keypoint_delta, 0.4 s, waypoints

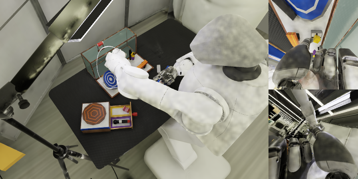R 139 836 587, -42 -66 -62, 61 -71 35, 21, tips -38 -83 197, -37 -111 197, -18 -77 99, 1 -78 93, 19 -85 82. L -86 973 792, -13 98 11, -1 -12 99, 40, tips -50 74 198, -48 122 199, -21 74 101, -1 77 95, 18 83 84. Camera 1043, 0 86 52, 100 0 0

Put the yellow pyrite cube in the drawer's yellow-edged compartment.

R500500500512485507487515493t500500500 L499510499495500502506501494t500500500i500500500
